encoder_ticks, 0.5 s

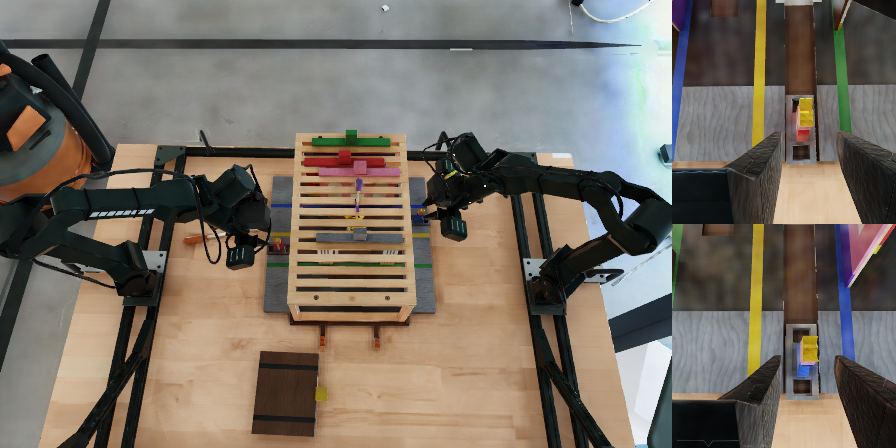R joints -46 86 42 -22 -26 -42, 179 -195 78, 0 58 -82, 100 1 1, 30. L joints 29 74 37 -23 14 23, 98 178 95, 0 -55 -84, -100 -1 0, 29. Camera -297 12 1047, 41 1 -91, 2 -100 0
1524,3025,2526,1795,1758,1571,30,2377,2889,2465,1790,2212,2305,29

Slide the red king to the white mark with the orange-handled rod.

1503,2987,2538,1736,1748,1546,30,2377,2889,2465,1790,2212,2305,30
